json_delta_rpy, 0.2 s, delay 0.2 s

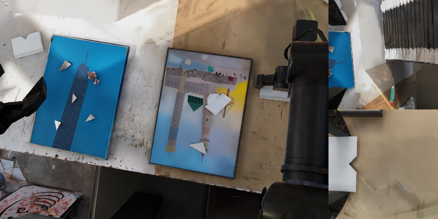R 340 -395 -8, 0 0 -100, 1 -100 0, 95. L 267 216 228, 80 -14 -58, -16 -99 2, 103. Camera 188 -178 850, 5 11 -99, 14 -98 -10

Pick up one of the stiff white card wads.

{"right": {"position": {"x": -0.5, "y": 0.2, "z": 3.3}, "grip": 0.52}}
